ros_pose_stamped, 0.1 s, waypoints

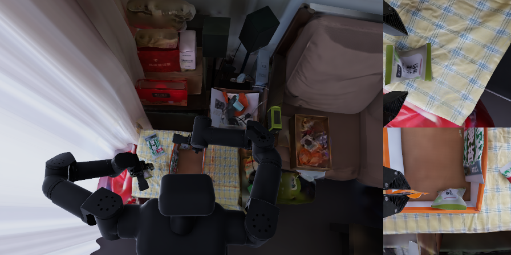R 382 -35 113, 9 1 -100, 99 -10 9, 7. L 233 263 25, 0 -1 -100, -44 90 0, 87. Camera 38 -21 1417, 33 2 -94, 7 -100 0
right_pose: {position: {x: 0.3823, y: -0.0345, z: 0.1134}, orientation: {x: 0.740, y: 0.671, z: 0.037, w: 0.029}}
right_gripper: {position: 0.0073}
left_pose: {position: {x: 0.2332, y: 0.2627, z: 0.0250}, orientation: {x: 0.227, y: -0.974, z: 0.002, w: 0.002}}
left_gripper: {position: 0.0872}

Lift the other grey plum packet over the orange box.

right_pose: {position: {x: 0.3765, y: -0.0370, z: 0.0914}, orientation: {x: 0.739, y: 0.672, z: 0.033, w: 0.024}}
right_gripper: {position: 0.0000}
left_pose: {position: {x: 0.2314, y: 0.2606, z: 0.0150}, orientation: {x: 0.225, y: -0.974, z: 0.003, w: 0.003}}
left_gripper: {position: 0.0838}
